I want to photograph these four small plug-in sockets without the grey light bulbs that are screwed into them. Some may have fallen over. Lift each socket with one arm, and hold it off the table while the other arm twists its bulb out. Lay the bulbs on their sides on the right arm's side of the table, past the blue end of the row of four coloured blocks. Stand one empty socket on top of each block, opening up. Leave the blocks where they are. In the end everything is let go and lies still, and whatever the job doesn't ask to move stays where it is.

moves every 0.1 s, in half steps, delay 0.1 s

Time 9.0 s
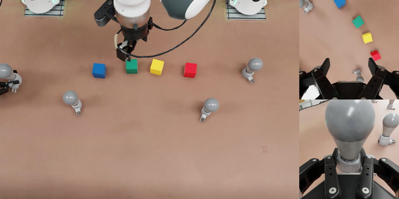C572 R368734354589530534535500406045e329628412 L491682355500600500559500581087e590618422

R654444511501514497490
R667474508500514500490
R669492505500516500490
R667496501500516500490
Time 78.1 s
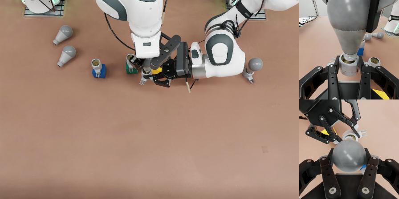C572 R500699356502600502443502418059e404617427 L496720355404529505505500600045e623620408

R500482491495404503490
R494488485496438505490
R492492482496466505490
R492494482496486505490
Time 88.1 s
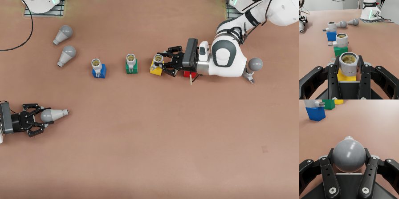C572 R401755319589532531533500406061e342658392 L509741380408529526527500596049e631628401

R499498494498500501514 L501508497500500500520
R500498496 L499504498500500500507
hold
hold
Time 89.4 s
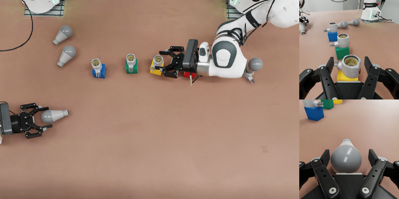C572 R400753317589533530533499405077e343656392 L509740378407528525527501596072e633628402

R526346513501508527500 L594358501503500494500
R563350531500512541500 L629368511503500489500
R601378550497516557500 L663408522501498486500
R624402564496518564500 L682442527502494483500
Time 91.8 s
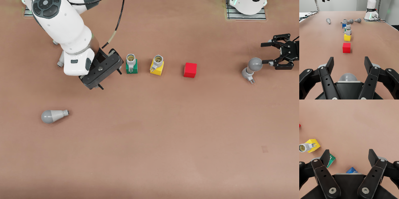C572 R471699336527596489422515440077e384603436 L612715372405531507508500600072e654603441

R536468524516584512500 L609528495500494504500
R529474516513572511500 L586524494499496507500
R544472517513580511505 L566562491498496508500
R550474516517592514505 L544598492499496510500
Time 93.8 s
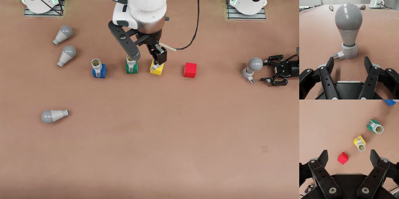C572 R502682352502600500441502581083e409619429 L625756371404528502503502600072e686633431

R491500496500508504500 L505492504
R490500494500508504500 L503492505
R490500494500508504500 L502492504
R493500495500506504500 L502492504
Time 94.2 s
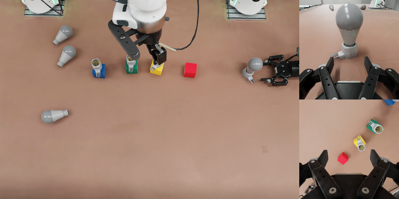C572 R502682352502600500442501581083e409619429 L625756370404528502503501600072e686633431

R493502495 L502492504
R495502496 L502492504
R495502496 L503492505
R494502494 L503492505
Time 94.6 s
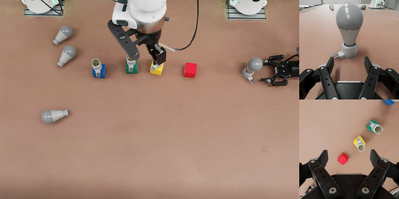C572 R501682352501600500442501582083e409619429 L626756370404528502502500600072e686633431

R494502494 L501492506
R493502495 L500492504
R493502495 L500494504
R494500497 L500494504
R494500497 L500496504
R494500497 L498496505
R494500497 L498496505
R493500495 L498496505
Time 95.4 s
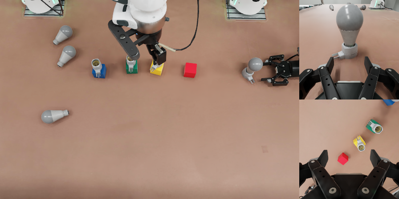C572 R501682352501600500442501582083e409620429 L626756370404528502502500600072e686633431

R494502494 L498496505
R497502495 L498496505
R498502496 L500496504
R498502496 L500498504
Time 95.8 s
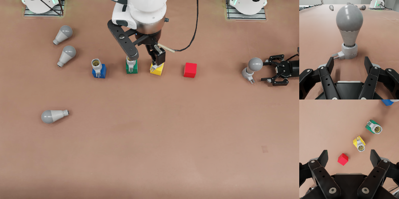C572 R501682352501600500443500582083e409620428 L626755370404528502503500600072e686632431

R498500496 L500498504
R498500496 L497500504
R498500496 L497500504
R498502496 L497500504
R498502496 L497500504
R498502496 L497500504
R496502497 L497500504
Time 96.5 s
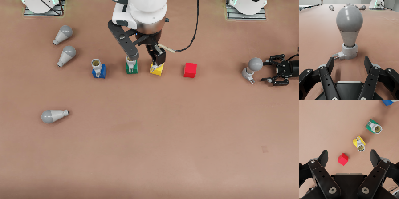C572 R501682352500600500444500583083e410620428 L626755371404528503503500600072e686632431

R496500497 L497500504
R496500497 L497500504
R496500497 L471500505
R496500497 L445500503
R496500497 L429502500
R496500497 L425504496e503502501
L435504490499496498494e507506505
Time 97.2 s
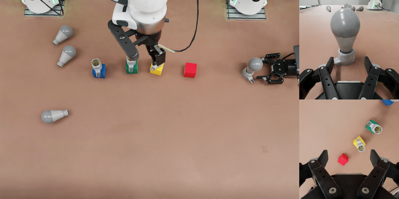C572 R501682352500600500444500583083e410620428 L621754373404528505505500600072e685631431

L447502486499494498494
L464500485498492501494
L478502485499490503500
L488502482499490503492e525520516
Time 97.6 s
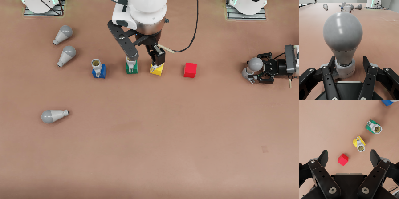C572 R501682352500600500444500583083e410620428 L611755374405530508508499600066e685631430

L493500479499490503493e525520516
L496500480497490504493
L495504482497492504500
L496508484497494504500
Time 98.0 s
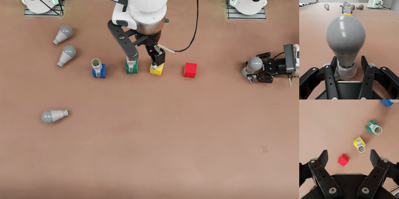C572 R501682352500600500444500583083e410620428 L611754373405531506506499600058e685630432

L494508485497494504500
L493508483497494504500
L495508482497494504500
L495508482497494504500
L495506482497494504500
L495506482497494504460
L495506482497494504460
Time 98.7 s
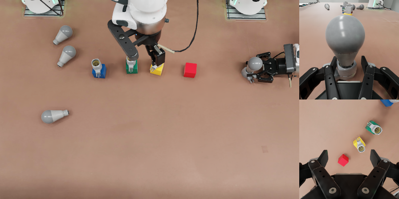C572 R501682352500600500444500583083e410620428 L611754373405531506506499600058e686630432

L495506482497494504460
L495508482497494504460
L496508484498494505460
L495508487498496505460
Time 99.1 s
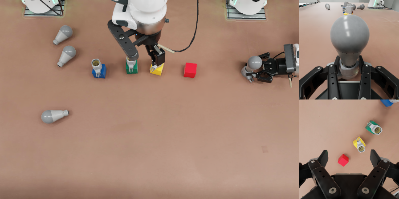C572 R501682352500600500444500583083e410620428 L611754373405531505505499600046e686631433

L496508489
L496508489
L496508489
L496508489
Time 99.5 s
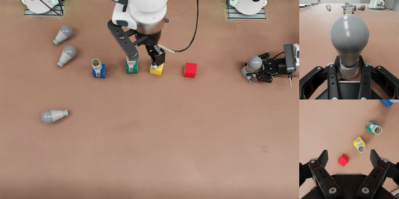C572 R501682352500600500444500583083e410620428 L611754373405530504504499600046e687631433

L498482488
L499458489
L476418486
L454386487500502500490
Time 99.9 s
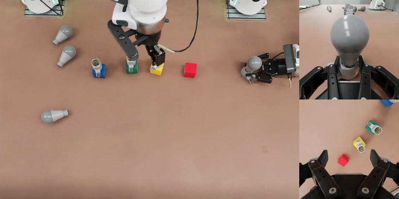C572 R501682352500600500444500583083e410620428 L609752371404529503504501600046e687631434

L413386491502504499490e444418522
L383402499504508495490e433422503
L359430500505508493490
L349454499504508491490
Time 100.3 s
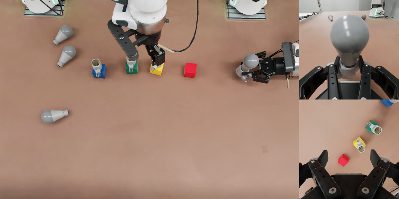C572 R501682352500600500444500583083e410620428 L596737366403525505506502600046e684627435

L345472497504508491490
L345478492504510491490
L344478486503510494490
L341476481503508496490
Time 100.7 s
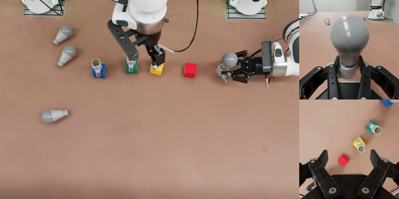C572 R501682352500600500444500583083e410620428 L573732365405528510511501599046e678625428

L340474472504508498490
L338472464503506501490
L334470459504506503490
L331470459503504505490
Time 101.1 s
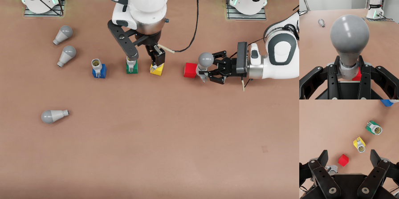C572 R501682352500600500444500583083e410620428 L549729363407532516517501598046e668626418

L331470459504504507490
L329470460504504507490
L329470460504504507490
L329470460505504504490
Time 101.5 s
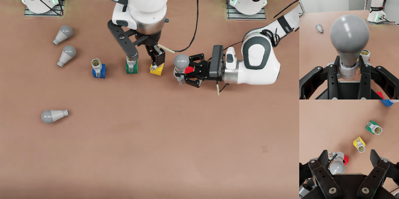C572 R501682352500600500444500583083e410620428 L528725360407531520521501598046e659630408

L347474463505504504490
L367480466504504503490
L401488470
L427492476502504504490
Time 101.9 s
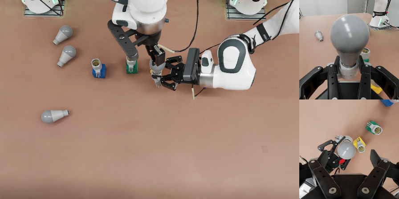C572 R501682352500600500444500583083e410620428 L504721355408530523524500597046e644635399

L458496482
L477498488
L487498493
L490496499
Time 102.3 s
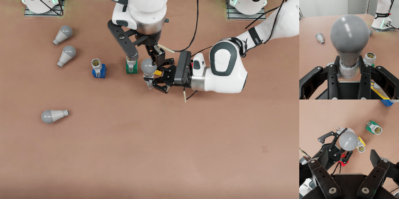C572 R501682352500600500444500583083e410620428 L498721353407529523524500597046e639637396

L489496501
L488496502
L489498504
L489498504
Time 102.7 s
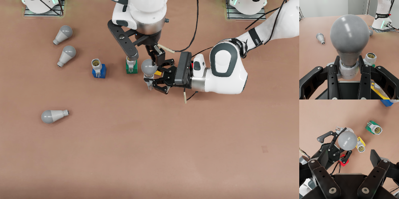C572 R501682352500600500444500583083e410620428 L498720352407529523524500597046e639638396

L489498504
L490498503
L490498503
L492498502
L494498501
L495498503
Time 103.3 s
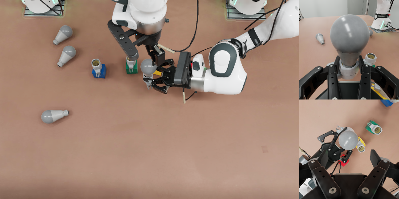C572 R501682352500600500444500583083e410620428 L497720353407529524525500597046e639638396

L496500502
L496500502
hold
hold
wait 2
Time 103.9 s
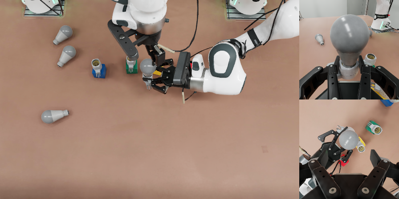C572 R501682352500600500444500583083e410620428 L497720353407528525526500597046e638638396

hold
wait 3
R500530500
R500560500
R499594498
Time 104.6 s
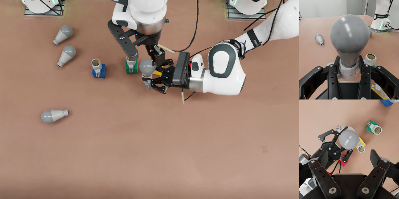C572 R501683352499600500444500583083e410620428 L496720353407528525526500597046e638638396

R501618497
R499612498
R496596497
R495572496
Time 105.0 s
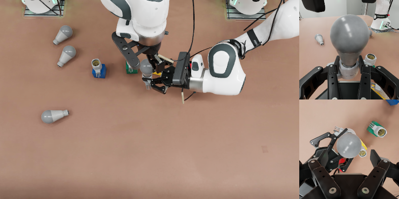C572 R501697352499600500443499582083e410620428 L496720353407528525526500597046e638638396

R495554496
R496538493
R496530493
R498520492498502496460
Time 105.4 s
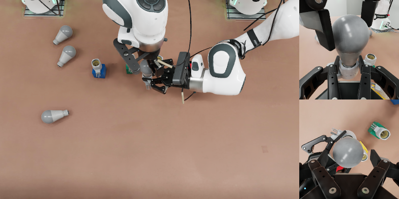C572 R501705353499600501443499582083e410621428 L496720353407528525526500597046e638638396

R497516490498502496460
R498512492498502496460
R498510492499500498460
R497510495499500498460
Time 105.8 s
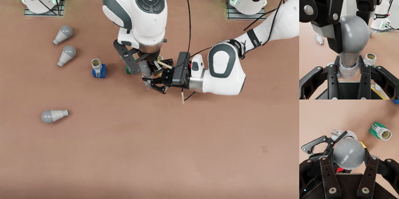C572 R501706352499600500443499582058e410621428 L496720353407528525526500597046e638638396

R497510495499500498460
R497510495499500498460
R497510495
R497510495
R497510495
